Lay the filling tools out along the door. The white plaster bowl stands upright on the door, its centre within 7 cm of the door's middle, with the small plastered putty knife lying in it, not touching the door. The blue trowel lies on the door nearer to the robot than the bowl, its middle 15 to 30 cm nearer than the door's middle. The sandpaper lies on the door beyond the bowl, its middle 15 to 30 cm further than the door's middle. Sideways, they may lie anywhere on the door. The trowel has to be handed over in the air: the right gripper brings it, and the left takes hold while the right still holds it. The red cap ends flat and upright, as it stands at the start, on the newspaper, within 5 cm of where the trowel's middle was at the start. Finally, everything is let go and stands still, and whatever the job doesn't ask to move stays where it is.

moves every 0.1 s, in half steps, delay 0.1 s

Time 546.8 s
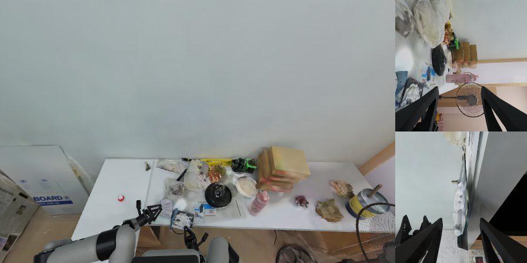C546 R489802325455499590501600501050e566744243 L454765342578504562507400497056e377694268

R486504502
R486506502
R486506502
R487504500
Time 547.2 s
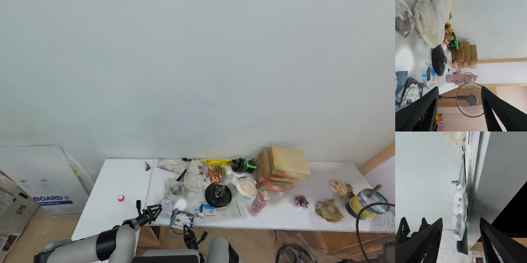C546 R488802326456499590501600501050e565745244 L454765342578504562507400497056e377694268

R490504498
R492504494
R491504492
R491504492
R491504492
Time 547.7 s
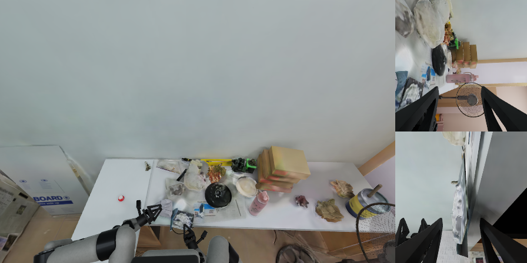C546 R488802327455500589501600501050e564745244 L454765342578504562507400497056e377694268

R495504494
R497502497
hold
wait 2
R499500498500500500460
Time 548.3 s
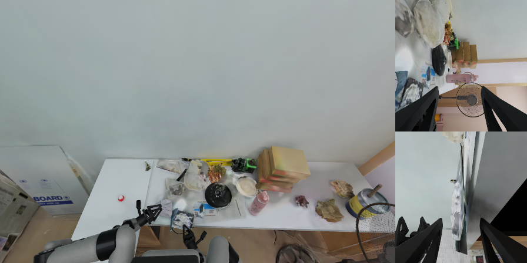C546 R487802326454500589500600500050e564745244 L454765342578504562507400497056e377694268

R500500500501500502460
R500500500500500500465
R500500500500500500485
R501500502501502502488
